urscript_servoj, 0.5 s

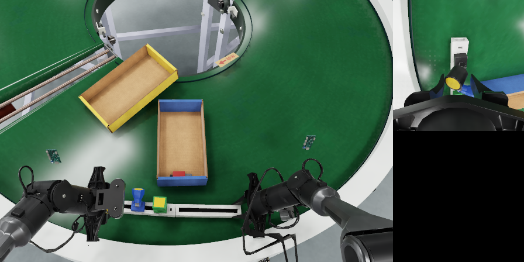R joints 4 93 -33 52 46 56, 212 -156 18, -1 55 -83, 100 -2 -2, 30. L joints -20 75 -38 -24 44 90, 216 162 74, 18 -35 -92, 98 -2 19, 40. Camera -2 2 850, 48 -6 -88, -2 -100 5
servoj([0.0666, 1.6215, -0.5786, 0.9091, 0.8037, 0.9743]) # right
rq_move(163) # right
servoj([-0.3455, 1.3121, -0.6632, -0.4159, 0.7743, 1.5628]) # left
rq_move(133) # left

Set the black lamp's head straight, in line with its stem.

servoj([0.0699, 1.6096, -0.5755, 0.9124, 0.7837, 0.9479]) # right
rq_move(255) # right
servoj([-0.4629, 1.1651, -0.4861, -0.3424, 0.4687, 1.4936]) # left
rq_move(132) # left
